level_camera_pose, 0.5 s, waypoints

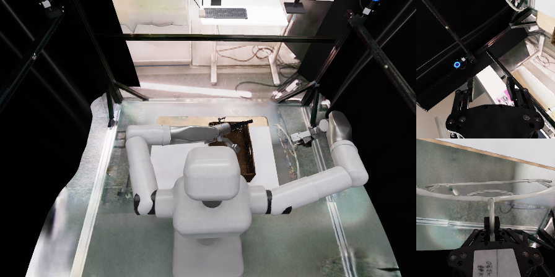R 563 1096 590, -16 98 12, -24 -16 96, 6. L 230 962 639, 82 32 47, -50 81 32, 50. Camera 1276, 2 87 49, 100 -2 0
R641774398484598512476484596006 L557741410582532547450581532050

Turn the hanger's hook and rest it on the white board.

R640789393488599504492495600000
